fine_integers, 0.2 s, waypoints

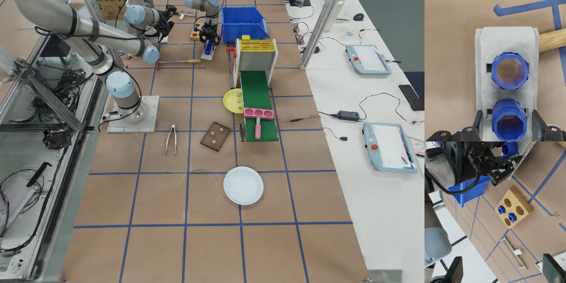R 223 66 275, 42 74 -53, -60 -21 -77, 85. L 417 123 53, -9 -3 -100, -97 21 9, 55. Camera 427 -1124 998, 0 50 -87, 100 -1 -1
22298,6604,27529,-18957,9736,-479,8539,41651,12313,5271,19160,-23705,-537,5453

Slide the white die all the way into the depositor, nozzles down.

22319,6593,27521,-18956,9733,-480,8552,38549,12511,9229,19427,-20473,-1711,1464
